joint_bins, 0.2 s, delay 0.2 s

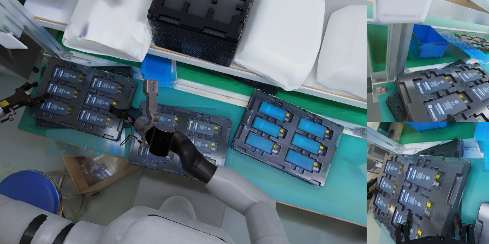R joints 31 -4 -71 -80 91 16 -40, 344 284 63, 35 70 -62, 29 -71 -64, 71. L joints 8 60 -3 -33 -52 -6 -77, 331 594 51, 76 -48 -44, -40 -88 27, 71. Camera 184 22 998, 18 5 -98, 27 -96 0

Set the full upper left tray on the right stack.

132 125 124 133 132 124 129 255 138 129 125 118 124 129 134 255
